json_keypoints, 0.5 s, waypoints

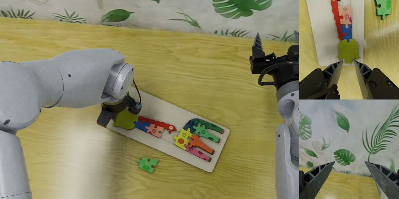R 555 -199 302, 95 13 -29, 14 -99 3, 78. L 432 158 32, 0 0 -100, -94 34 0, 29. Camera 100 27 1084, 34 4 -94, 11 -99 0
{"right": {"points": [441.2, -215.2, 337.1, 547.8, -150.8, 301.0, 562.1, -248.1, 303.6]}, "left": {"points": [432.0, 157.9, 151.9, 409.0, 166.0, 31.9, 455.1, 149.2, 31.9]}}

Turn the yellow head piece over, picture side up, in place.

{"left": {"points": [431.8, 162.0, 137.6, 408.9, 169.6, 17.5, 455.1, 152.7, 17.7]}}
